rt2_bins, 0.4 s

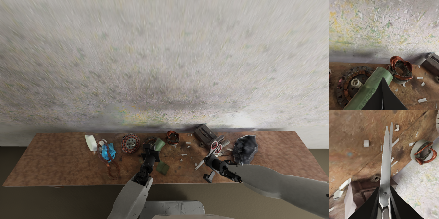R 383 -202 154, 48 29 -83, 43 74 51, 16. L 454 120 200, 91 -20 -36, -12 -97 22, 0. Base. Camera 161 60 968, 61 0 -80, 0 -100 0

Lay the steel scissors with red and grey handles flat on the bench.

0 97 140 106 134 190 59 255 126 125 126 127 129 127 255 128 128 128
